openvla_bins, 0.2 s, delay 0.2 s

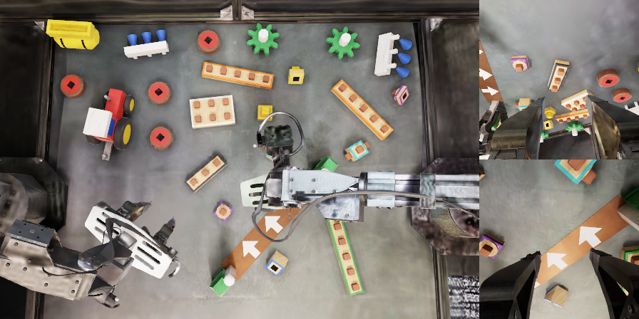R 79 72 785, 0 15 99, 99 -10 2, 53. L -146 101 708, 21 -22 95, -84 -53 6, 45. Camera 861, -1 -12 -99

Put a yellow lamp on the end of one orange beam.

122 106 130 129 129 133 211 128 128 128 128 128 128 178
